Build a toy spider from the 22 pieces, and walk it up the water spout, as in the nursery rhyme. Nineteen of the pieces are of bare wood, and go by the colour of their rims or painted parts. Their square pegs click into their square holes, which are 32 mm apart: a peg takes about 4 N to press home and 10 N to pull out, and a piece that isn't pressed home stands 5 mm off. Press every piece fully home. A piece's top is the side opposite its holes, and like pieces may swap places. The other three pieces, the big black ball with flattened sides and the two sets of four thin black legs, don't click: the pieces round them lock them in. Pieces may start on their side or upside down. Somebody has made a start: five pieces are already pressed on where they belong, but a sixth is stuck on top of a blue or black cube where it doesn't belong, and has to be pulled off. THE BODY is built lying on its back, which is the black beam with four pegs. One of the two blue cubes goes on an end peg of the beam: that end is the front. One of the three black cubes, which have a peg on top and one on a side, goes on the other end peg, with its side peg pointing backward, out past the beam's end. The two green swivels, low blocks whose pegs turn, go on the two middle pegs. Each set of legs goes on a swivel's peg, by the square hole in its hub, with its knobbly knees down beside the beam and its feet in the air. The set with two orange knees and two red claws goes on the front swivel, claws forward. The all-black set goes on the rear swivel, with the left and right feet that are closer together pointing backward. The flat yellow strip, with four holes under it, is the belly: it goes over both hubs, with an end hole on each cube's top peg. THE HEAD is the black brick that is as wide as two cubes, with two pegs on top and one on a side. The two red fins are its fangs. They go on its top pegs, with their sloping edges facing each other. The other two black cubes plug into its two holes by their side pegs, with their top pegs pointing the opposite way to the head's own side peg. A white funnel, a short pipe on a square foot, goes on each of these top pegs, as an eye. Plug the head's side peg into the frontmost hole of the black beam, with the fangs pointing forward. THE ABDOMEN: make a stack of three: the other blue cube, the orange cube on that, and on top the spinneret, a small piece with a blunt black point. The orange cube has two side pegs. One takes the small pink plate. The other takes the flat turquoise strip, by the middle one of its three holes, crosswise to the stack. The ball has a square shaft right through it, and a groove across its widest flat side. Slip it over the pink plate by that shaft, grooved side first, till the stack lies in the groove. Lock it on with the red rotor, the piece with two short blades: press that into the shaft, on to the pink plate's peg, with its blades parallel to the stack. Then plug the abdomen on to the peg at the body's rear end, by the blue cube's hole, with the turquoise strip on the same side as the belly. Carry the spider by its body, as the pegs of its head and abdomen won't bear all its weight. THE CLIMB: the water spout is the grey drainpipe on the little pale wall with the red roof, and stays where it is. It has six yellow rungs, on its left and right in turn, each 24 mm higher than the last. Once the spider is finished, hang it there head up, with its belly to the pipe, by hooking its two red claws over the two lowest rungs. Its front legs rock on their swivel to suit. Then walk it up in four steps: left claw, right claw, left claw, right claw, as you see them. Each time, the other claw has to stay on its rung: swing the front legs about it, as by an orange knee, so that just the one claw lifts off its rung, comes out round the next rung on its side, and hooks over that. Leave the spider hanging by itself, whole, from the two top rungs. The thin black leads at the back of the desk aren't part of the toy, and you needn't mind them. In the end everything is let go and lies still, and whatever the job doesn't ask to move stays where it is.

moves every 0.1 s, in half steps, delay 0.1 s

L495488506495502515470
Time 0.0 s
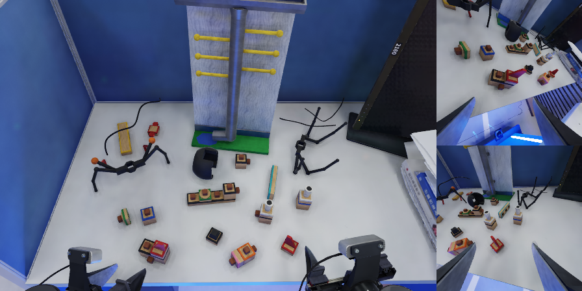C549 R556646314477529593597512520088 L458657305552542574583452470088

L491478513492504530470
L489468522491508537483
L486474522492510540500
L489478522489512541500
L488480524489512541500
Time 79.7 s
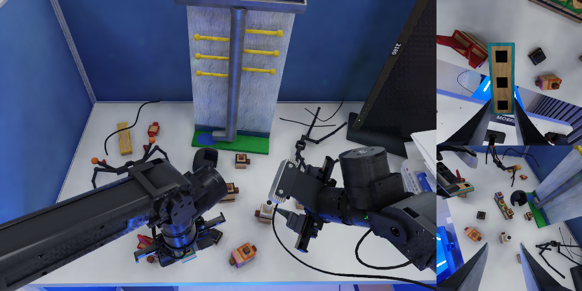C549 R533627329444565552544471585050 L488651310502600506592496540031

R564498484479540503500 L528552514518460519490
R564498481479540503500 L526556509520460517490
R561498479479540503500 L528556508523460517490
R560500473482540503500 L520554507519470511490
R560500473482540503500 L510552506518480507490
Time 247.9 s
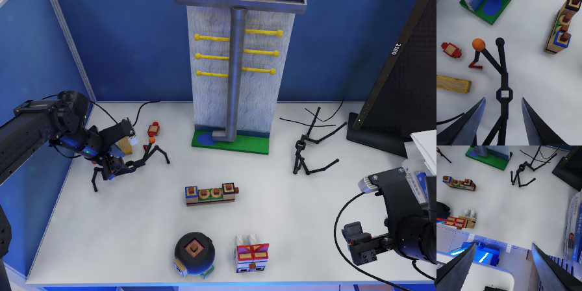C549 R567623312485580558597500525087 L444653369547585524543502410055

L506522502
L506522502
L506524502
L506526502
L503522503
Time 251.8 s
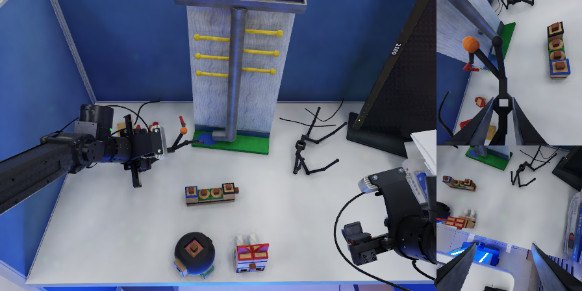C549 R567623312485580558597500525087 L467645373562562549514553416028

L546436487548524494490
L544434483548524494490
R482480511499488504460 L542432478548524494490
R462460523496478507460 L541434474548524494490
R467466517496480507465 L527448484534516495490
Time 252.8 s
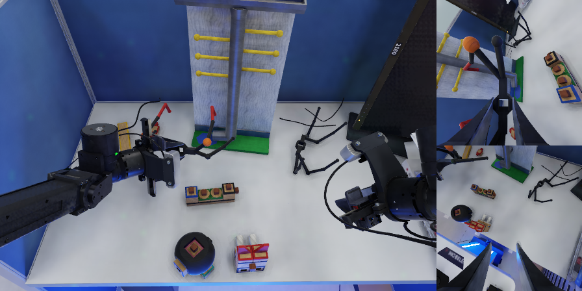C549 R555611321465579549588510547039 L483631363579530554498589454027

R450462521495472512500 L522448469535516496490
R448464521497472513500 L520448467535516496490
R444462523495470515500 L520446462536514494490
R449468519495472515500 L519450463534514495490
R447470518495472515500 L516450461536514494490
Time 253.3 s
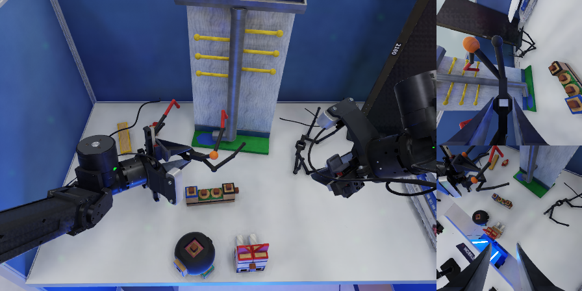C549 R544603328449577539576519562039 L487625355584518551496596473027

R440466520497470516500 L514450454539514494490
R449470517498474514500 L514452459535512496490
R447474515497472516500 L512450455536512494490
R442470518497468519500 L510452448539512494490
R450478512496474517500 L509456455534512495490
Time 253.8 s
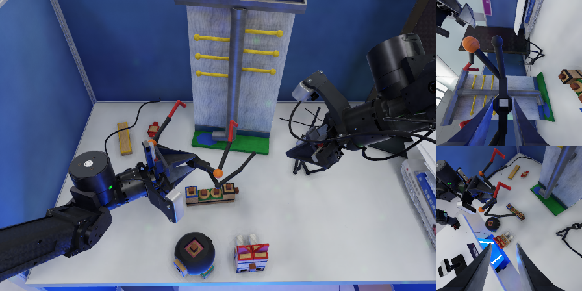C549 R531596335434570526559528576039 L490619345589504546497600496027

R448478511497474519500 L508452451536512494490
R439474516497470521500 L506454441539512494490
R450482509497474519500 L505460451534510495490
R449486507496474520500 L502460449536508494490
R440478511498470524500 L500458436541510493490
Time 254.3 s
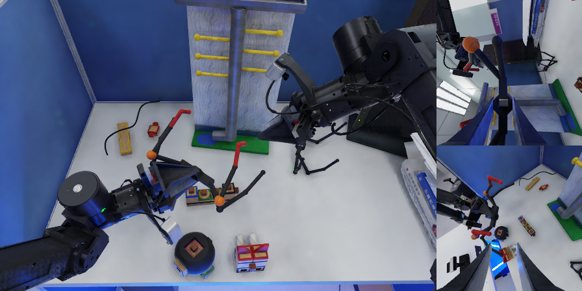C549 R519592341422561510539536585039 L493613334592492537501598519027

R452484506497476519500 L501462450532508493490
R456492499494478519500 L498462448535508493490
R448486500496474526500 L495466438538508493490
R453490496494478522500 L496468446532506493490
R455498482486480519500 L493468447533506492490
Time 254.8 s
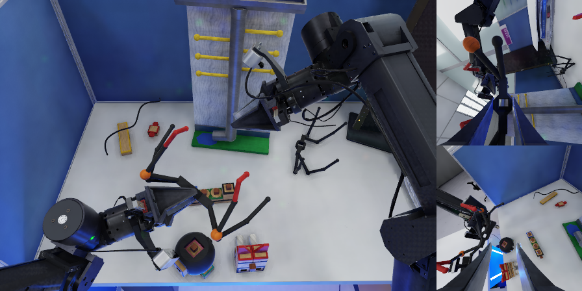C549 R507591345413548494517541590039 L493609320594481527507591542027

R448498471479478521500 L491470437536506492490
R457502449467482514500 L492472454529504494490
R475508434459490502500 L496478480517502496490
R487502426458496493500 L496486499507500498490
R489496424460498492500 L497490500
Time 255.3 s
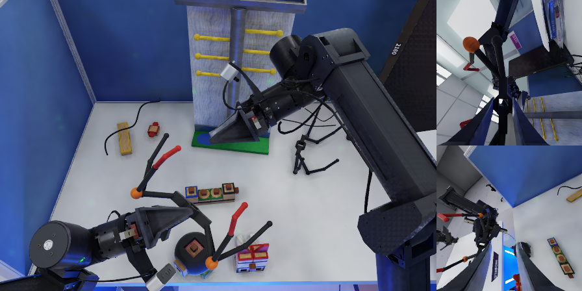C549 R498595337412540475505560580039 L492606311594474520511582555027

R493492449471500496500 L497490500
R495494456474500496500 L497488500
R494496455476500495500 L498490499
R494496455476500495500 L498494499
R496492468483500498500
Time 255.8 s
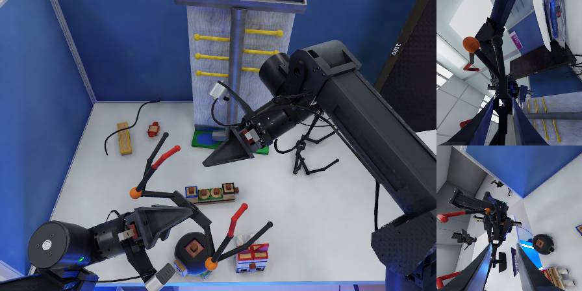C549 R496597326415541466511576564039 L492605311594473519512582557027

R495492475487500500500
R492492475490500499500
R491492477492498501500
R493494481492500501500
R493496481492500501500
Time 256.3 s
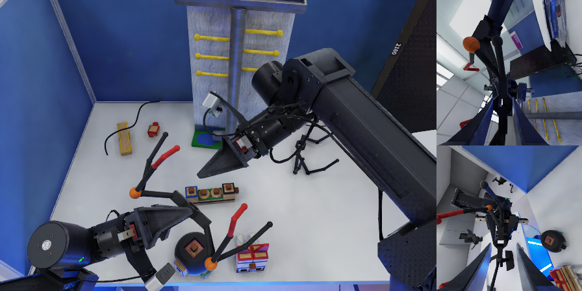C549 R494599321417541463514581557039 L492604311594473519512581557027

R493494481492500501500
R494492479492500501500
R497490485
R498488490
R501488493
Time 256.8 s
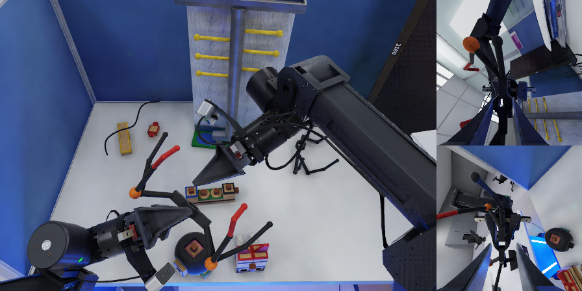C549 R493599318417541461515583554039 L492604311594473519512581557027

R501488493
R502488491
R502488491
R501490493
R501494496
hold
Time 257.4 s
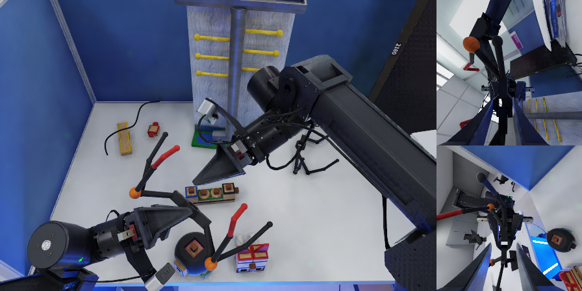C549 R493598318417539461514583554039 L492604311594473519512581557027

hold
hold
hold
R490506494
R481512486
R482510490
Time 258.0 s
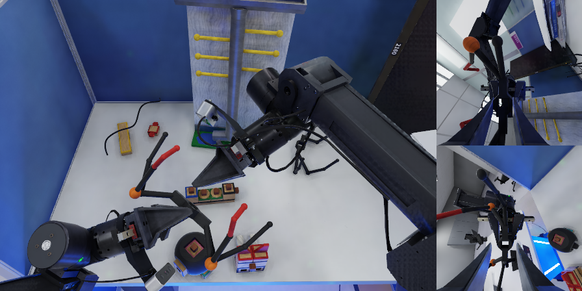C549 R492599316417539460514584553039 L492604311594473519512581557027

R484508497
R486510498
R484510494
R485510495
R492506501
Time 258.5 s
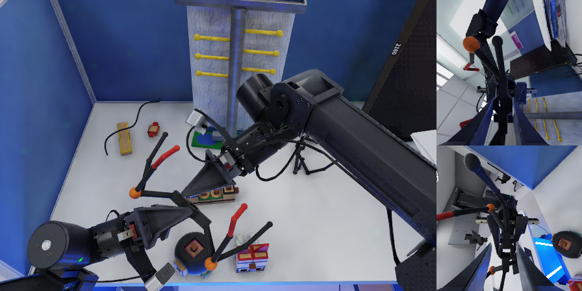C549 R488600313417538460513584553039 L492604311594473519512581557027

R492508503
R489512501
R487512500
R493508502
R498506506
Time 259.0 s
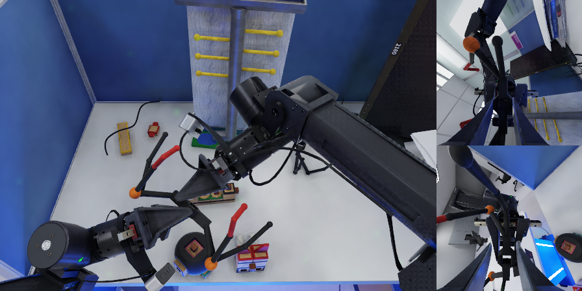C549 R486601312417538460512584553039 L492604311594473519512581557027

R500506506501502498461
R500506506501502498461
R500506506501502498476
R499502504501500498489
R497502503501500498489
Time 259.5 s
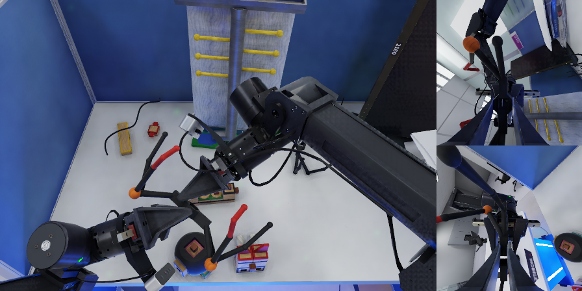C549 R486602313417538460513584553012 L492604311594472518513581558027

R499502502501500498489
hold
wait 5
L500502503499500502527
L499502502499500502527
L478506494500500500522
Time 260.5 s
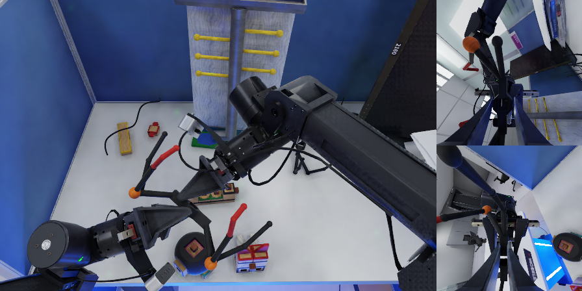C549 R486602313417539461514583554012 L492605311594473519512582557041

L458508487
L443518483500504500500
L438524480496504502500
L459516483
L476526495485506503500
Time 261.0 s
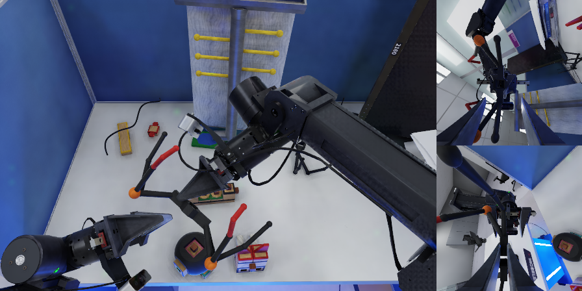C549 R486602313417539461514583554012 L480609310594474522510583554053

L475544508470506504500
L473554513459506504500
L477550512459506504500
R494520519500506487490 L480544514457504500500
R489542538501514474490 L480542517456502499500
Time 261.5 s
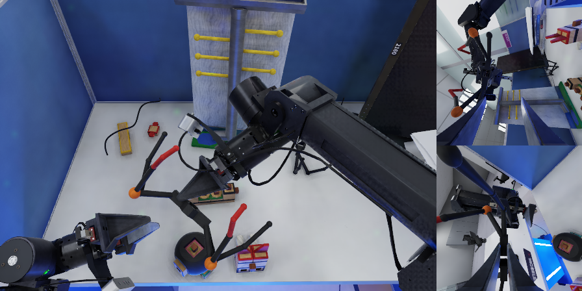C549 R485602314417540461515583554012 L474620313595484527509596528053

R489562549503520460490 L482528521456500496500
R491564553503522457490 L483520525457498495500
R495564554503522457490 L482514530457496492500
R500564552503524457490 L481508531457496492500
R504564554505526457490 L483498535458492490500
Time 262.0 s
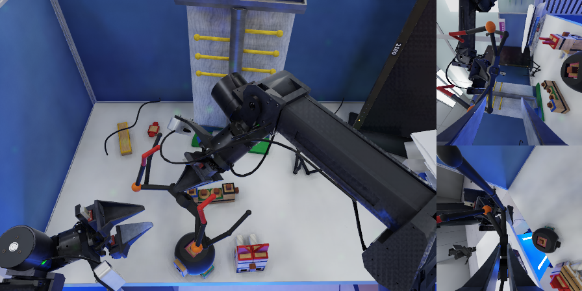C549 R483615325427562473543574552012 L469625319593489534512599498053

R507560553507526458490 L486492535458490490500
R508560555508526460490 L484488534458488490500
R512558553508528460490 L483486532458486490500
R517556554510530461490 L484484528458486490500
R520554554511530462490 L483484525459486489500
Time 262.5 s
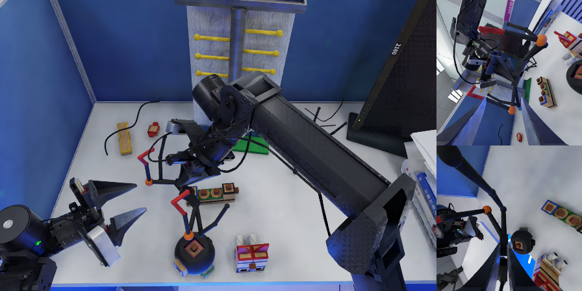C549 R483629337445583489572553545012 L465622327589495546521593469053

R521550555513530464490 L481484518459486489500
R522548554514530462490 L481482516459486489500
R525546553516532463490 L482482508461486490500
R529544552517532465490 L482484503461486490500
R533540550520532467490 L481484497462486489500
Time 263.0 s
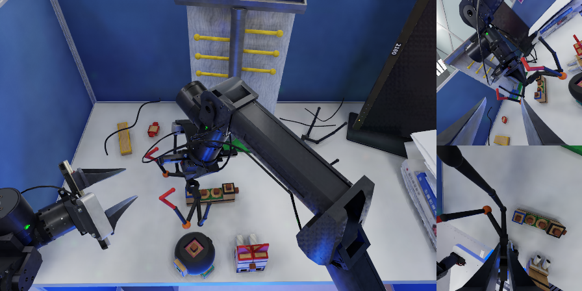C549 R486641350468595508591528532012 L461617331581505558534578447053

R536536547522532469490 L480486493462484489500
R532534549525532468490 L481486486462484489500
R531536550526532470490 L482486481462484489500
R521540537517522480490 L481492479462482489500
R512540526511512491490 L481494479462482489500
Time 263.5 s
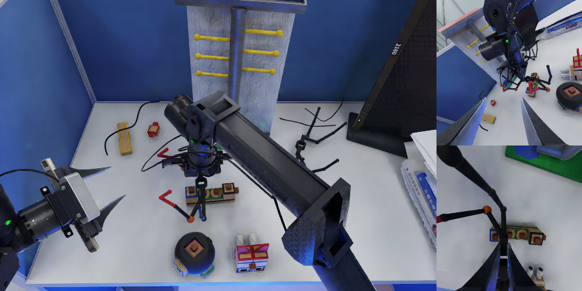C549 R491651359493596525599504514012 L456613329572517567548557433053

R506546518507506495490 L483500480462480489500
R507544517508504497490 L483502480463480491500
R507516517510504498490 L483508483463480491500
R507498517510504498490 L485510484463480491500
R507498514508504497490 L486514485464478493500
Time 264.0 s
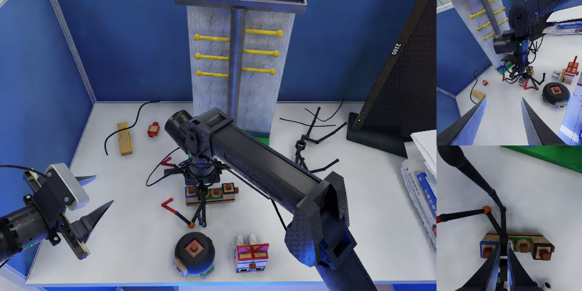C549 R491661360495596526599502512012 L450614325561534572564532430054

R508498512507504498490 L486512485466476494500
R508498512505504497490 L482514484467476495500
R508498512505504497490 L480514483469476497500
R508498509505504497490 L480514480467474498500
R507498504 L479514479467474498500
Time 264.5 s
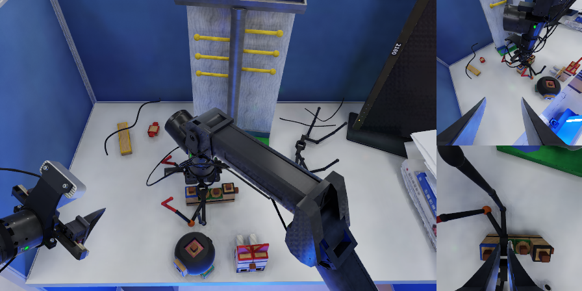C549 R491661361496596528599501511012 L446618321547553571578513439054

R503496500 L477514475467472501500
R502492501 L475514471469472502500
R502492501 L474510469472472502500
R500494500 L475508471476476503500
L481506476482482503500
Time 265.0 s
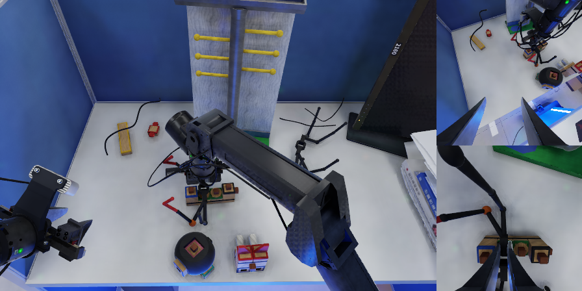C549 R492661361497596529599500510012 L439622315529571565590502457054

L486504480485486503500
L489500485489488501500
L491498487492490501500
L492498488493492502500
L494498489493494502500
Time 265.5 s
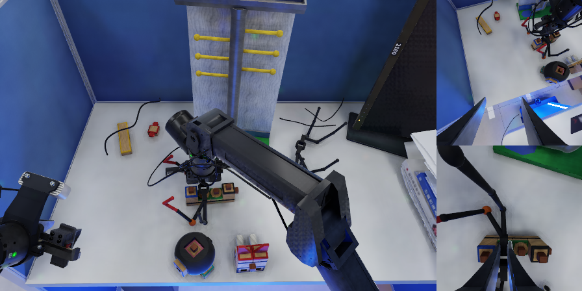C549 R492661361497595530599500510012 L435623311519578559595502468054

L494498489493494502500
L495498490494494500500
L500496494
L503496500
L504496501
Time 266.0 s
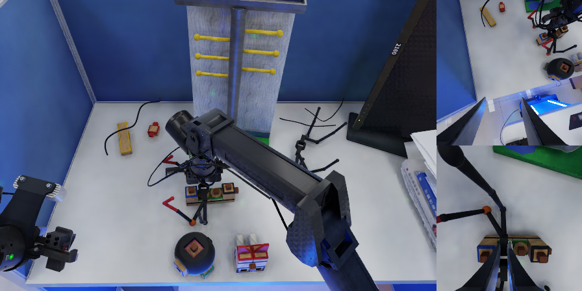C549 R492661361497596529599500510012 L434623309514581556596502473054

L504496501
L504496501
L503496503
L504496501
hold
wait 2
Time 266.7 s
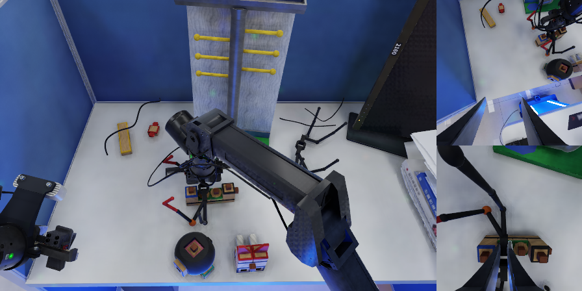C549 R492661361497596529599500510012 L434622309515581557596502472054

hold
R500502500
R501504498
R500504500
hold
R500502500
R500504500
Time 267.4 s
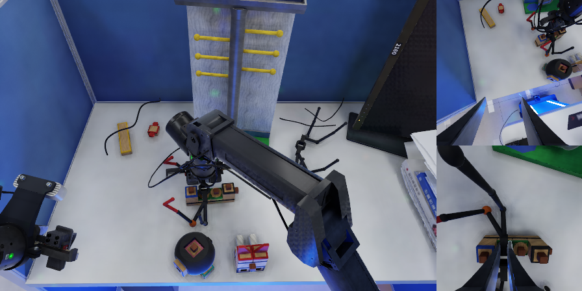C549 R492661361497596529599500510012 L434622309515581557596502472054

R499504502
R499504502
R500506500
R500508500
R500508500
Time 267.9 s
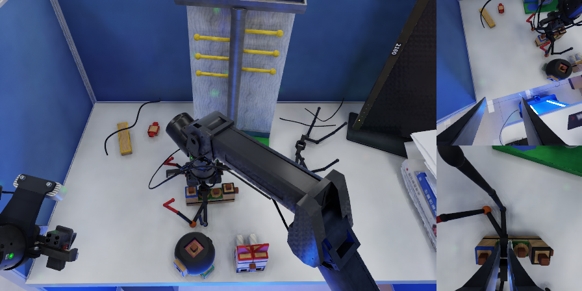C549 R492662361497596529599500510012 L434622309515581557596502472054

R500512500
R500514500
R500514500
R500510500
R499504502
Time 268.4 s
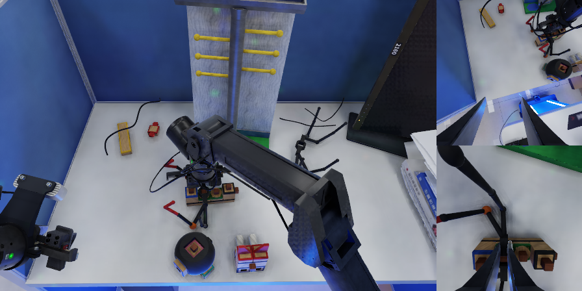C549 R492664361497595530599500510012 L434622309515581557596502472054

R499504502
R500504500
R500506500
R500506500
R500504500
R500504500
R500504500
R500504500
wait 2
R500502500498500499514 L502494525
R500502500498500499507 L505488552503498500500
R502486494 L507484572506496500500
R504466490 L507482577507496501500
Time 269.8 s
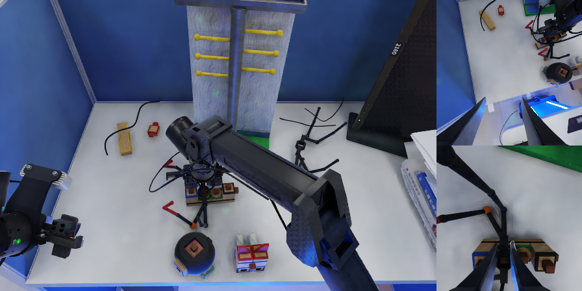C549 R492665361497596529599500510019 L435621316515581557596501472054

R502458489 L505484571507496501500
R513446491 L505490571507496501500
R526440494 L507492575506496500500
R534436498503500503500 L509494579506496500500
R544438498502498504500 L508496576507496501500
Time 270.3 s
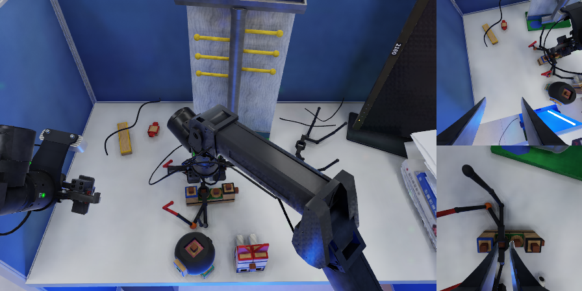C549 R495656359497596529600500510019 L437620332514580559597501474054

R552440498502496504500 L507500575507496501500
R556442496502496504500 L508502576506494500500
R537460497 L504500551506496500500
R534462495503496505532 L505502549506496500500
R543458487502494504532 L506506561506496500500
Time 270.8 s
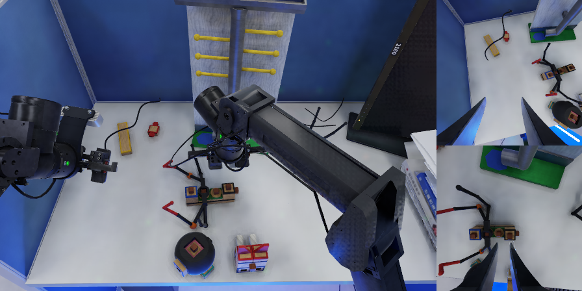C549 R506644360495595531599502510025 L440621348513578561597501477054

R554444489506494505518 L508512573507496501500
R538458496505496504500 L505506549504496501500
R536464492505496504500 L505506549506496500500
R544464480503494505500 L507510559506496500500
R555450479506494505500 L508520570507496501500
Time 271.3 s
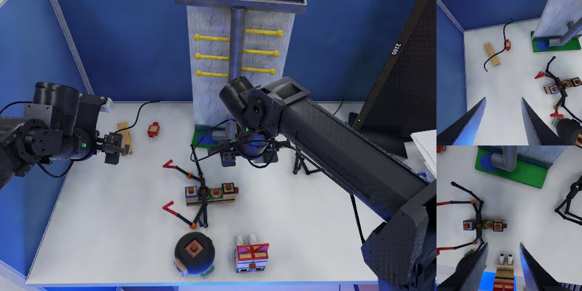C549 R519635356492594533599504513049 L442625363512577563598501479054

R538462490506496505500 L504510548507498501500
R536472483505496504500 L505510546506498500500
R543470474505494504500 L508516558506496500500
R556458472507496504500 L508528567506496500500
R537468482506496502500 L505516544504496501500
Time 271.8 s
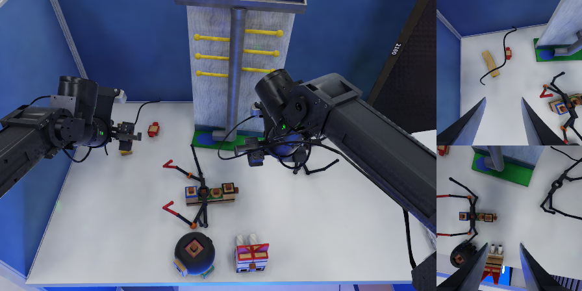C549 R530627352489592536599506514049 L444631374512576564598502480054

R534478476506494502500 L505514544507496501500
R544480464505494504500 L507520553508496499500
R557468462507496504500 L509534563506496500500
R534476476507496504500 L503522542
R530486471506494502500 L504520541506496500500
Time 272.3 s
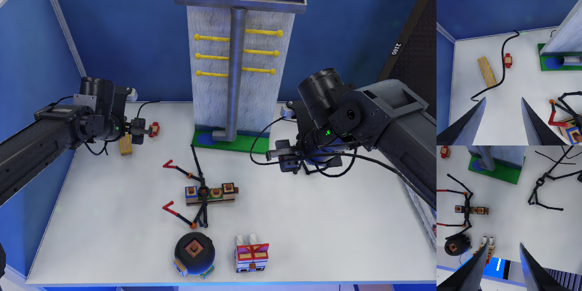C549 R542620345487590542599507516049 L447640386511575566598501482054

R540488460506494502500 L507526551508496499500
R552480452510494501500 L508540558507496501500
R532484469509494502500 L504524538
R529494467509494502500 L504522538506496500500
R535500456509494502500 L506530548508496499500
